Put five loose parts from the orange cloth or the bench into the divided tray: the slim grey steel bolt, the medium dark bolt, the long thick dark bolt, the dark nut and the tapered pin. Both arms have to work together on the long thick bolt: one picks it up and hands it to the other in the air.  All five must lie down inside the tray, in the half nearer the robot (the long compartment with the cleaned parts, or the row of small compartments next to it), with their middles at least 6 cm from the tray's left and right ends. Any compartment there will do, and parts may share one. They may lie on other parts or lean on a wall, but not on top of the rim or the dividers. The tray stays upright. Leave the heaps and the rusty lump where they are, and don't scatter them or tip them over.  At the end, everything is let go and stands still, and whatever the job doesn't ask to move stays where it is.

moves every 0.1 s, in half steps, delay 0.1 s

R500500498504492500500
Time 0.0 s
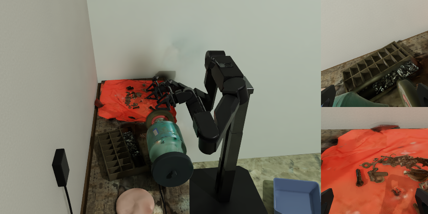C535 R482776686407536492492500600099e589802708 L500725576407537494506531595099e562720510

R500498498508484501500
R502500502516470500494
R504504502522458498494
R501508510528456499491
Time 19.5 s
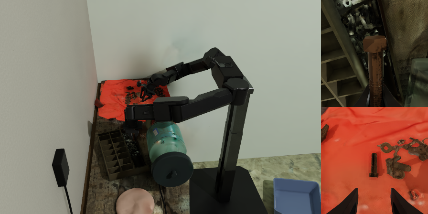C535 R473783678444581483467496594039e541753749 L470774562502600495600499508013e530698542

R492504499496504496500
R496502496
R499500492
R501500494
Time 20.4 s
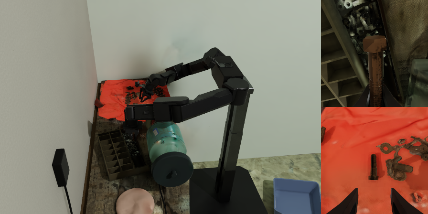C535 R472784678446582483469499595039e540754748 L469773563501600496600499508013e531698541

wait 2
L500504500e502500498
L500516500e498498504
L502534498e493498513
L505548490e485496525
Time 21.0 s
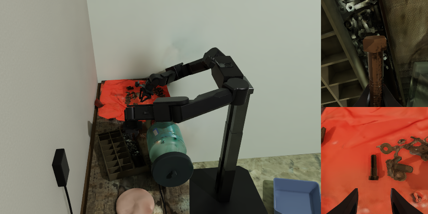C535 R472784678446582483469500595039e540754748 L469776563500600498600500509013e530698542

L503550490e482494534
L501548492496504498490e478494540
L495538493496506502490e477490544
L491526489494506503490e482488540
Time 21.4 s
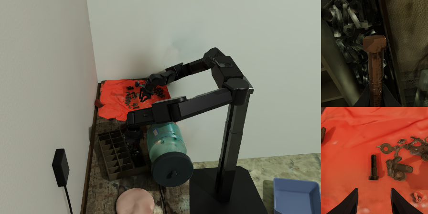C535 R472784678446582483469500595039e540754748 L471788559502600500600498509013e528699546

L494512485492506501490e487488531
L491502493494504501490e489490525
L489492505e494490517
L489486509
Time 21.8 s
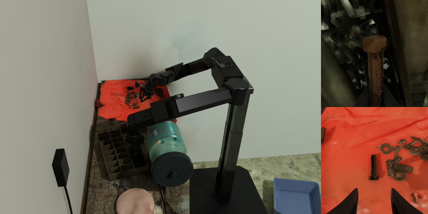C535 R472784678446582483469500595039e540754748 L472793556503600498600498508013e526699550

L489486511
L489486511
L489488511
L491490509
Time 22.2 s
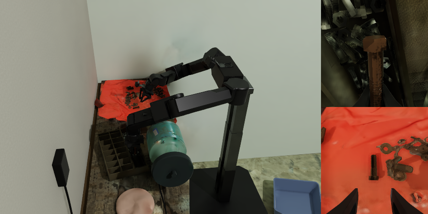C535 R472784678446582483469500595039e540754748 L471792556502600497600498507013e526698550

L496496504
hold
hold
hold
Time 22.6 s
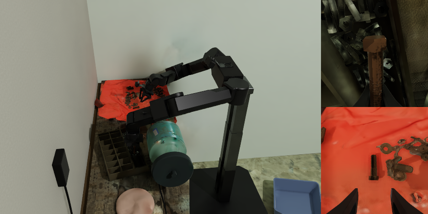C535 R472784678446582483469500595039e540754747 L470792557501600497600499507013e525698551

hold
R496502498 L500500502500500500514
R492506495 L500500502500500500513
R485512490500500500494 L500500502500500500511e508514479
R477516487500500500494 Le511518473
R471520487500502500492 L501484508508498501500
